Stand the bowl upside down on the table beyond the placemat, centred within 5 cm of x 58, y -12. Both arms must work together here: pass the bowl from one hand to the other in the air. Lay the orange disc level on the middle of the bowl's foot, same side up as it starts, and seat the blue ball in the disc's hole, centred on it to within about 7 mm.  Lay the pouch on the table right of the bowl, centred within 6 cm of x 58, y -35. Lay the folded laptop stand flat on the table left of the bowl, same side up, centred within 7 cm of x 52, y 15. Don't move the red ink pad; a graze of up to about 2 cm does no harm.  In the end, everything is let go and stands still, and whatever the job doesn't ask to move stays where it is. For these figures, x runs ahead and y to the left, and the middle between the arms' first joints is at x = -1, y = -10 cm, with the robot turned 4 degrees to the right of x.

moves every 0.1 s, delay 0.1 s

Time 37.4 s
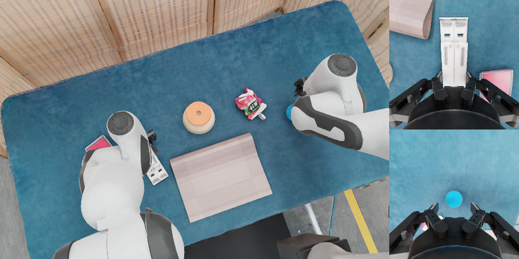C575 R585782344500600499530499405085e604643258 L449798313500600500416500446066e465651236

R500536502 L500500499500500500514
R501525502 L500490499500500500505
R500517502 L500479500
R500506502 L496459498
R501502501 L493448496
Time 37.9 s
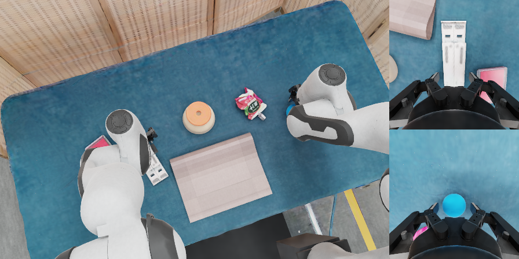C575 R585794344500600500530500405085e604648266 L448790313499600500416499446080e466647231

L484444493
L480447491
L481457492
L484464494
L490476496
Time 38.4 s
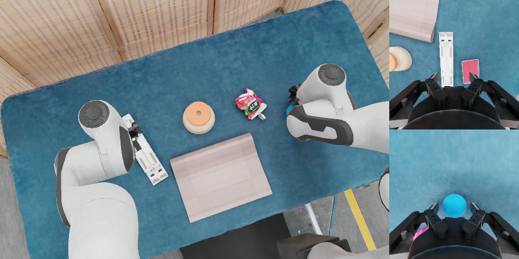C575 R585794344500600500530500405085e604648266 L438764309499600500416500446080e470638216

L493483497
L498494499
hold
hold
hold
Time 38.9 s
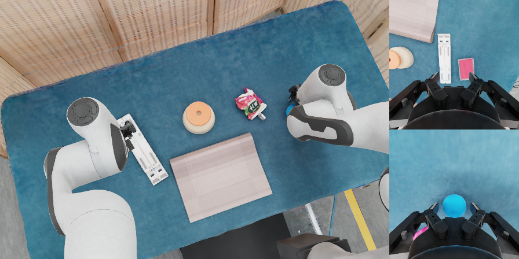C575 R586794344500600500530500405085e604648266 L437760309500600500416500446080e471637212

hold
hold
hold
hold
R500500500500500500460
R500500500500500500460
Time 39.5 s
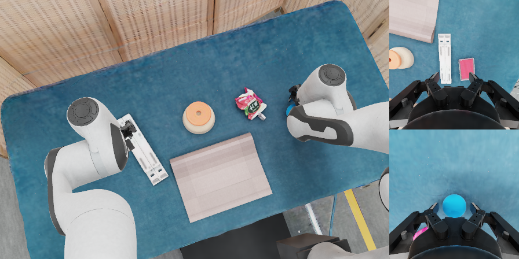C575 R586794344500600500530500405082e604648266 L437760309500600500416500446080e471637213

R500500500500500500460
R500500500500500500460
R500500500500500500460
R500500500500500500460
R499488500500500500460
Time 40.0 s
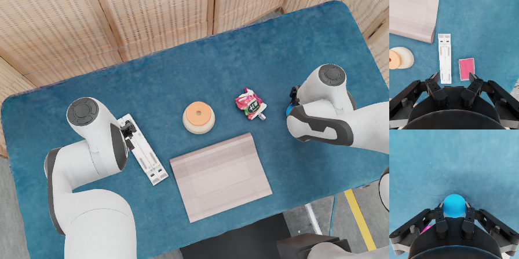C575 R586794344500600500530500405050e604647265 L437760309500600500416500446080e471637213

R498476500500500500460
R481463498500500500460
R466460497
R447467496
R442473497
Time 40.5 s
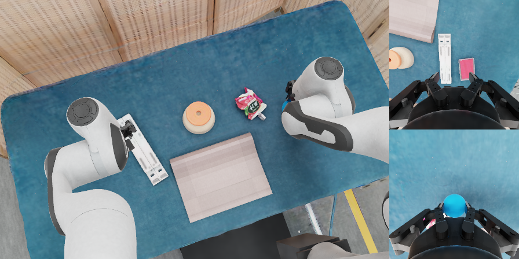C575 R573778344500600501531501405050e600642257 L437760309500600500416500446080e471637213

R438481498
R437484498
R437486498
R436487499
R437488500
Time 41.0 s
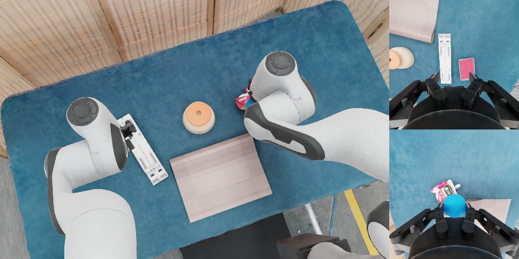C575 R542769342500600501531501405050e592642256 L437760309500600500416500446080e471637213

R437488500
R437490499
R437492500
R447499500
R456505501
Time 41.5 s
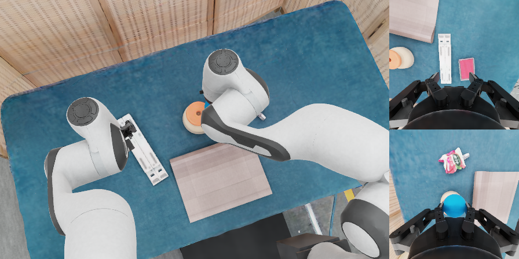C575 R509764340499600501531501405050e582648261 L437760309500600500416500446080e471637213

R477512502
R489515503
R499509503
R499502503
R499498501
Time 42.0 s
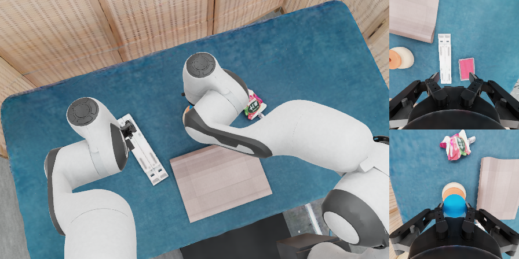C575 R500769341500600500530500405050e576653266 L437760309500600500416500446080e471637213

hold
hold
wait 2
R500507500
R499514500
R499518501
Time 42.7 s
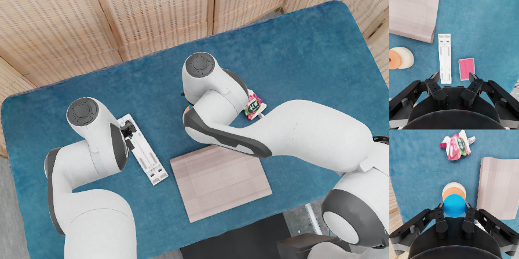C575 R500770341500600500530500405050e576654266 L437760309500600500416500446080e471637213

R499516501
R499510501
R499508500
R499505500
R499503500
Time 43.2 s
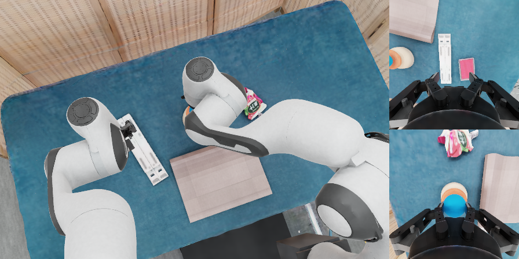C575 R499776341500600500530500405050e575656268 L437760309500600500416500446080e471637213

hold
hold
hold
hold
hold
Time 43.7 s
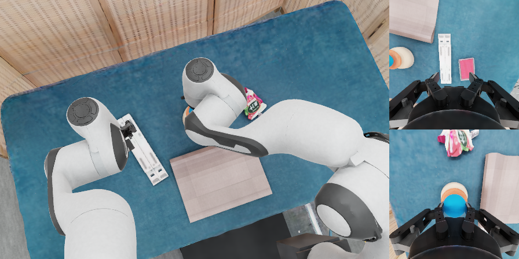C575 R499777341500600500530500405050e575657269 L437760309500600500416500446080e471637213

hold
R500500500500500500535
R500500500500500500535
R500499500500500500535
R500499501500500500528
R500498501500500500519
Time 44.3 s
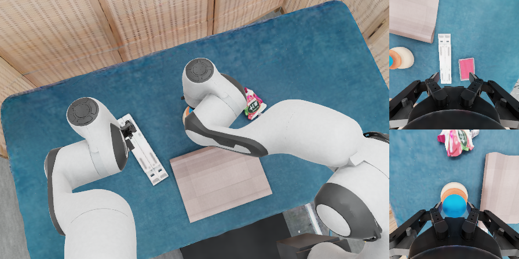C575 R499777341500600500530500405075e575656268 L437760309500600500416500446080e471637213

R500499500500500500510
R501489499
R501478499
R502461497
R503455493
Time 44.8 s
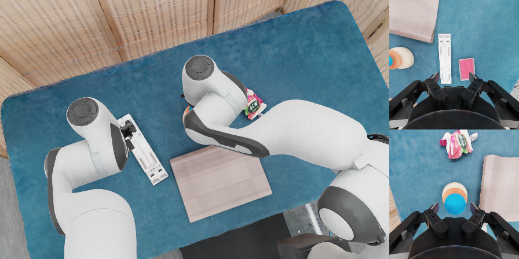C575 R499771341500600501530501405084e576654266 L437760309500600500416500446080e471637213

R512458480
R520464468
R523475463
R521480467
R514489477
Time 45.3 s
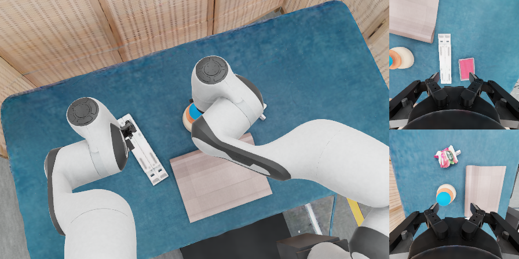C575 R507752329501600501530500405084e583642251 L437760309500600500416500446080e471637213

R510493485
R504497494
R501499498
hold
hold
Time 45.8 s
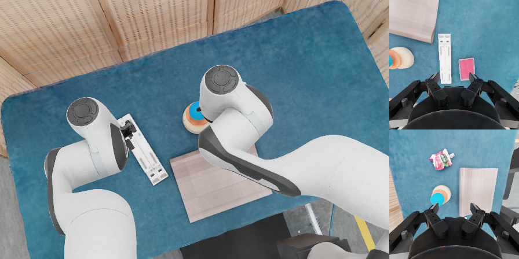C575 R510749323500600501530501405084e585638243 L437760309500600500416500446080e471637213

hold
hold
hold
hold
hold
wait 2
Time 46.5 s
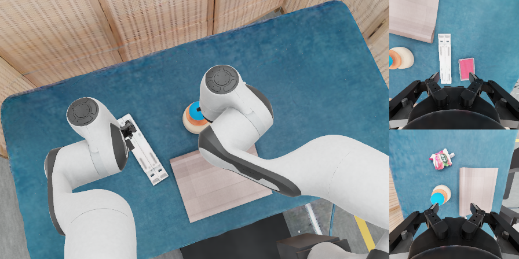C575 R510749323500600501530500405084e585638243 L437760309500600500416500446080e471637213

hold
hold
hold
hold
